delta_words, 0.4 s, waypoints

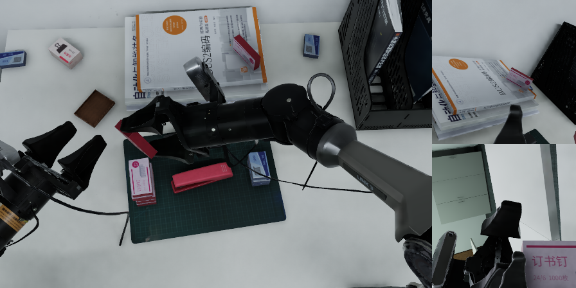R -106 612 264, -93 37 1, 37 92 -12, 68. L -193 598 256, 56 10 82, 78 -41 -48, 65. Camera 854, 0 93 38, 100 0 0

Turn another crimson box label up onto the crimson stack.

R left 5 down 32 away 1 tipaway 22 ccw 11 tipright 5 close 6 L left 51 down 35 away 51 tipnear 5 ccw 14 tipleft 10 open 3
